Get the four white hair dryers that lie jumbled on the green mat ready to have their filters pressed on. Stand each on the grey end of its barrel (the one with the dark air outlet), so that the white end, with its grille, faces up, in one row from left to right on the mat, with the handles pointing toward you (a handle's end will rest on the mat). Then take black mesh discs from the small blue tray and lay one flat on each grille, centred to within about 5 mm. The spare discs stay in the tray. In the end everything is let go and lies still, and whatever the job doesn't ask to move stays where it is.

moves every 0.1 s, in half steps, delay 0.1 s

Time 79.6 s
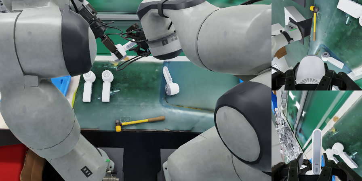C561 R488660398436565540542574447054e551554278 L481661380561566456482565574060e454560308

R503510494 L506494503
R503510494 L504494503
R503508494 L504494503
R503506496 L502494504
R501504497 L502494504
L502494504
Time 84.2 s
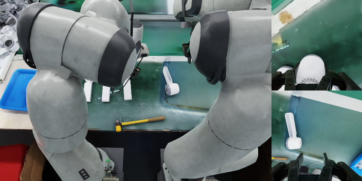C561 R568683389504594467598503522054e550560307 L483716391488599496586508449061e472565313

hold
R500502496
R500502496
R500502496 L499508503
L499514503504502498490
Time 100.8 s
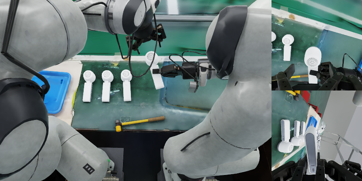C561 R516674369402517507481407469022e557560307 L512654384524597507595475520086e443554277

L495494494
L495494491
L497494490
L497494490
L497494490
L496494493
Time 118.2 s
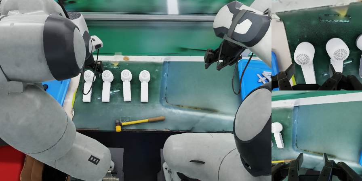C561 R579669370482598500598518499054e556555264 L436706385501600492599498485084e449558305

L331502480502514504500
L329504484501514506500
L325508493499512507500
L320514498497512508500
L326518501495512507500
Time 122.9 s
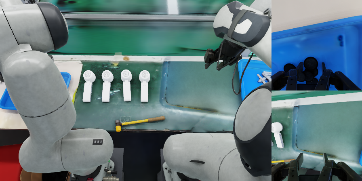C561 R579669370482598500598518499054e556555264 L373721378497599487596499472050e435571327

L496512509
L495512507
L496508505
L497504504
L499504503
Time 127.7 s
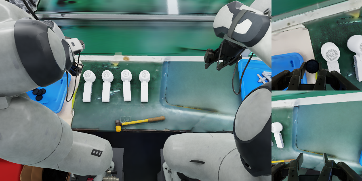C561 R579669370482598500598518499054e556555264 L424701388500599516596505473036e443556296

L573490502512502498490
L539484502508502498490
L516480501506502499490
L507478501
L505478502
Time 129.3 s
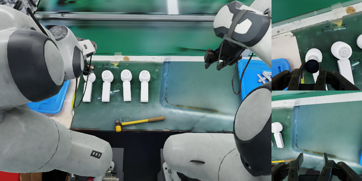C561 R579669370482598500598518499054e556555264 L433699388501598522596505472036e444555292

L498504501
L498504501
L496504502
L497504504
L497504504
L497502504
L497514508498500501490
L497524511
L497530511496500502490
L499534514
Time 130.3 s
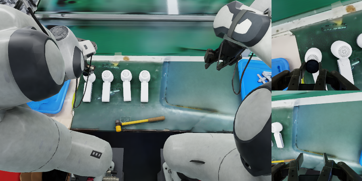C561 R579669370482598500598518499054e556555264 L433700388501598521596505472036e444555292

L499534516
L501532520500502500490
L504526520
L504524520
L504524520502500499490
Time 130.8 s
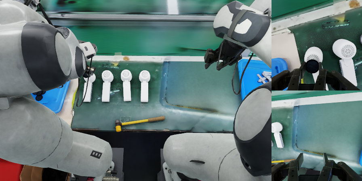C561 R579669370482598500598518499054e556555264 L433704388501598518596504472036e445556297

L505520518
L504516516
L504512516
L504510516
L503508514
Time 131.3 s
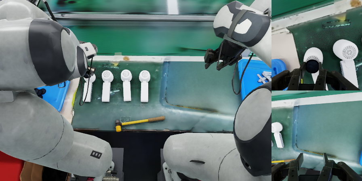C561 R579669370482598500598518499054e556555264 L433706388502598517596503472036e446557300

L504508512
L499508507
L496504505
L494500501
L495498498
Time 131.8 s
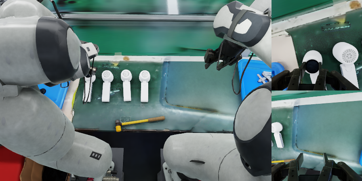C561 R579669370482598500598518499054e556555264 L434707390501598519596504472036e448558303

L496498497
L497498495
L500498496
L500498496
L500500496
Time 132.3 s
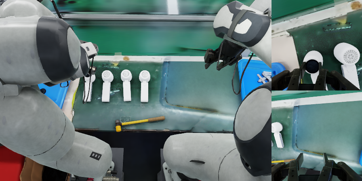C561 R579669370482598500598518499054e556555264 L433707391501598519596504472036e448558303

L500500496
L500500496
L500500496498500501515
L500500496498500501515
L502500495498500501515
L502500495498500501512
L504498495
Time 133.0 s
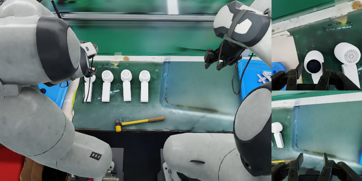C561 R579669370482598500598518499054e556555264 L433707391501598519596504472051e448558303

L505498497
L504498500
L504496500
L503496501
L503496501
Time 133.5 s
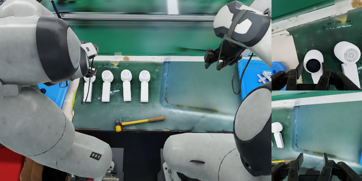C561 R579669370482598500598518499054e556555264 L433708390500598518596505472051e447558303

L503496501
L503496501
L503496501
L480474497499490498500
L459452495495482496500
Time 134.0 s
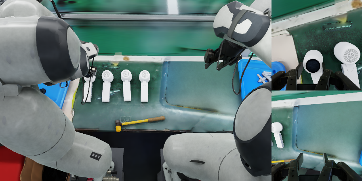C561 R579669370482598500598518499054e556555264 L433708390500598518596505472051e447558302

L408444488491460491500
L367444484489442488500
L331454480486426487500
L316466477482418487500
L315480480479414486500
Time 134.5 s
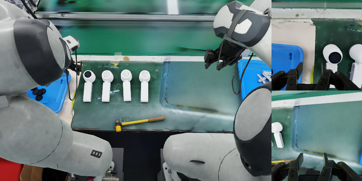C561 R579669370482598500598518499054e556555264 L413700386502599510600498504051e442557297

L319492487479410486500
L325512495477408487500
L326530499476408488500
L332552503474416489500
L334566506475426491500
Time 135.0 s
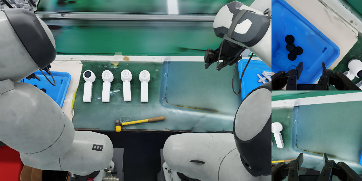C561 R579669370482598500598518499054e556555264 L381695378510600501580492560051e437559303

L359580511481450494500
L383586514487470498500
L426572519494486497500
L462554522498494496500
L486536525
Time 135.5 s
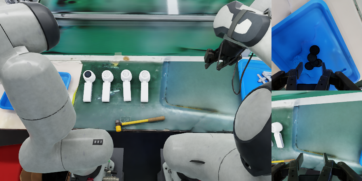C561 R579669370482598500598518499054e556555264 L359704375512599493559498580051e432569322

L495524525504502495500
L496518522506502495500
L496520518504500495500
L493520513
L493520508
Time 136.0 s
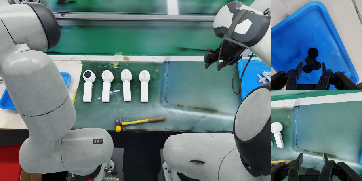C561 R579669370482598500598518499054e556555264 L358705378514599494559497581051e431571325

L494514505
L497508504
hold
L501496502
L502492499
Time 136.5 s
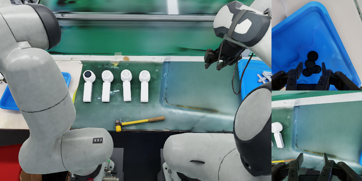C561 R579669370482598500598518499054e556555264 L357708379514599494559497580051e430573328

L504494498
L503494496
L503494496
L503494496
L503494496
L503494496
L499512498502514499500
L496530500503528501500
L497546499503528501500
L497556499501522502500
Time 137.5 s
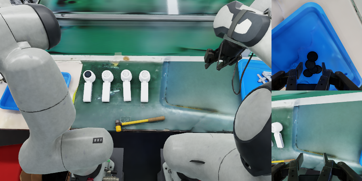C561 R579669370482598500598518499054e556555264 L357709379515599494565495576051e429573328

L493562499502516504500
L491558500500512504500
L491554500500508504500
L494546501500504504500
L493542504
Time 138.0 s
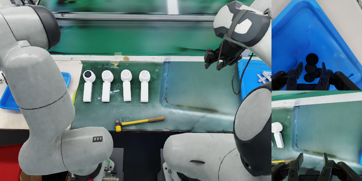C561 R579669370482598500598518499054e556555264 L358715378515599493572494570051e428576330

L493540504
L493534504
L493532504
L493532504
L492530502
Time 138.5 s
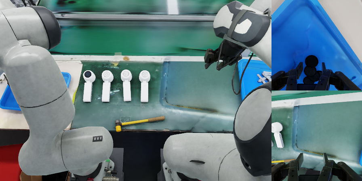C561 R579669370482598500598518499054e556555264 L358718378515599493572494569051e427577332

L492530502
L492526502
L492524502
L493524504
L493522504
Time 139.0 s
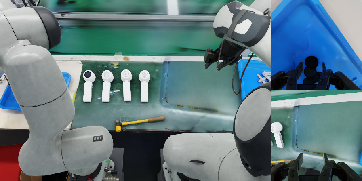C561 R579669370482598500598518499054e556555264 L358719378515599493572494569051e427578332

L494520501
L496516500
L497508499
hold
hold
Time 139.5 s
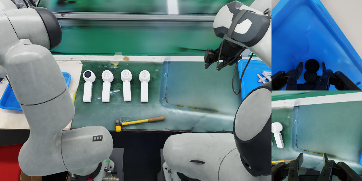C561 R579669370482598500598518499054e556555264 L357722378513599493572495569051e427579334

hold
L498498501500500500460
L500498500500500500460
L501498502500500500460
L507496501499500498465
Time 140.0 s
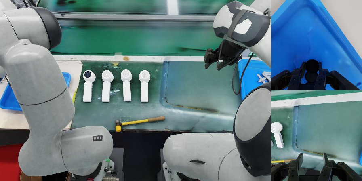C561 R579669370482598500598518499054e556555264 L356722378512599493572496569036e427579334

L507496501499500498465
L507496501499500498465
L507496501
L507496501
L507496501
L507496501
L507496501
L507496501
L507496501
L507496501
L507474501
L504454500
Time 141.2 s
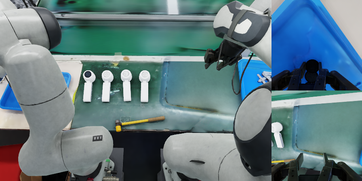C561 R579669370482598500598518499054e556555264 L357721378513599493572495569036e427579333

L514420501
L521390498502500504490
L569390498504500507490
L617402495506498508490
L663426491509498509490
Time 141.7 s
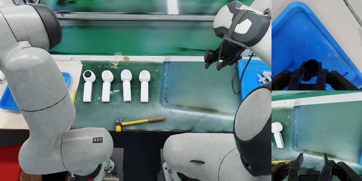C561 R579669370482598500598518499054e556555264 L362710382513599495573494568036e431573327

L682444490512498510490
L684454489515498510490
L682458490516498509490
L677460493519498510490
L677462497521498509490
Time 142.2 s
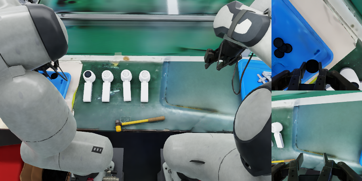C561 R579669370482598500598518499054e556555264 L395701384509600499573494568036e441560308

L677468502523498508490
L679472505523500508490
L678478508523500508490
L677484511523500508490
L664492511520498508490
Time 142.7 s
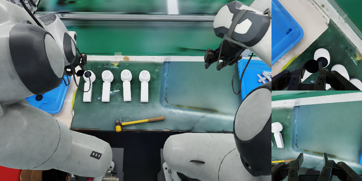C561 R579669370482598500598518499054e556555264 L429698386503600509573491568036e443556294

L652498510519498506490
L623508510514500504490
L598516510511500503490
L554514508508500503490
L523512508506500503490
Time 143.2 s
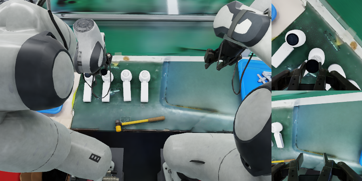C561 R579669370482598500598518499054e556555264 L456699387501599516573488568036e448555292

L503510510506500503490
L498508510505498502490
L498506510505498502490
L497506508
L497506506
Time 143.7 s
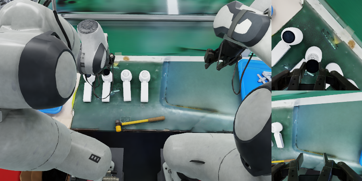C561 R579669370482598500598518499054e556555264 L458699387501599517573487568036e449555293

L497506504
L497504504
hold
hold
hold
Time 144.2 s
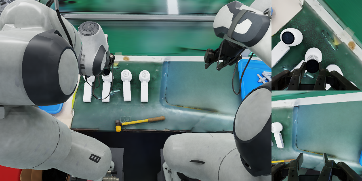C561 R579669370482598500598518499054e556555264 L458700388500598518572487568036e449556294

hold
L503496501
L503496501
hold
hold
hold
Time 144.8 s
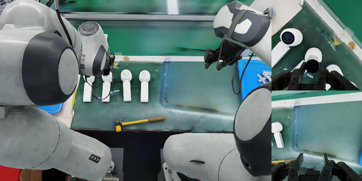C561 R579669370482598500598518499054e556555264 L458700388500598519572487568036e449556295

hold
L499506503
L499514503
L497520504
L497528504
L499528503
L499530503
L499530503
L497528504
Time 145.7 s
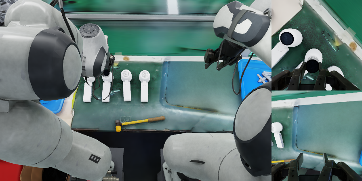C561 R579669370482598500598518499054e556555264 L458703388500598519572487568036e450556297

L499524503
L500518504
L500514504
L500510504
L500508504
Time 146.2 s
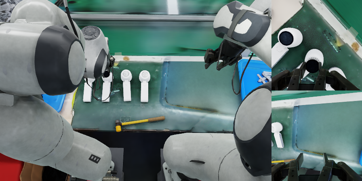C561 R579669370482598500598518499054e556555264 L457705388499598519572487568036e451557300

L500508504
L500508504
L502508504
L501506502
hold
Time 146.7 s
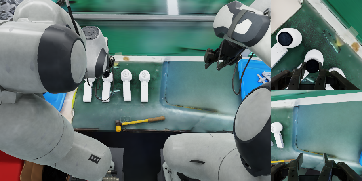C561 R579669370482598500598518499054e556555264 L457706389500598519572487568036e451557301

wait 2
L502496499
L502496499
L502496499
L502496499
L501496497
L501498497
L501498497500500500515
L501498497500500500515
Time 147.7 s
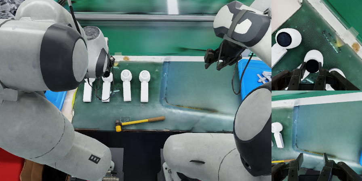C561 R579669370482598500598518499054e556555264 L457707389500598518572487568036e452557302

L501498497500500500515
L501498497500500500512
L501498497
hold
hold
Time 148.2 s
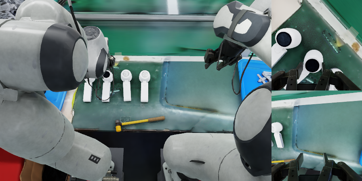C561 R579669370482598500598518499054e556555264 L457707389500598518573487568050e451557301

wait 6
L481476494499498498500
L464456492496496497500
L418452482493492495500
L376452475489490492500
L342460470487488489500
L331470467486486487500
L332478469485484485500
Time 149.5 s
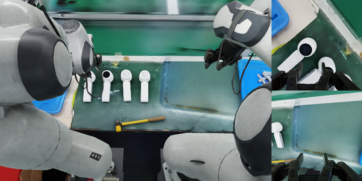C561 R579669370482598500598518499054e556555264 L440701386502599513568489573050e446556294

L337482473484484486500
L338488477484484486500
L336492480484484486500
L331504483482484487500
L324518484478484489500
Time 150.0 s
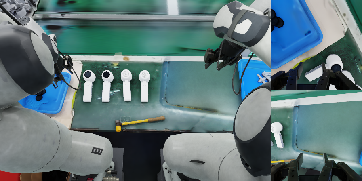C561 R579669370482598500598518499054e556555264 L409696378511599506557489581050e439556292

L318530485477484490500
L315538487475484491500
L323550489476486492500
L331558492478490493500
L360566497484494495500
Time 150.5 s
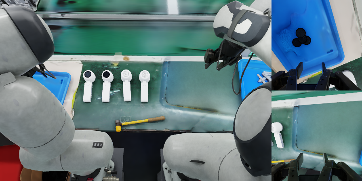C561 R579669370482598500598518499054e556555264 L379697372519598498546493588050e435560306

L384572498487498498500
L425558503491500500500
L456540507495502498500
L479524511
L486514512
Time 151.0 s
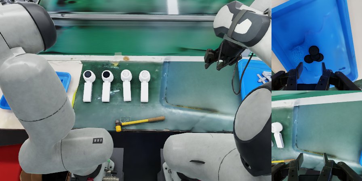C561 R579669370482598500598518499054e556555264 L364705370520598492544498590050e431568321

L484510508
L485512506
L484512504
L488514502
L492512502
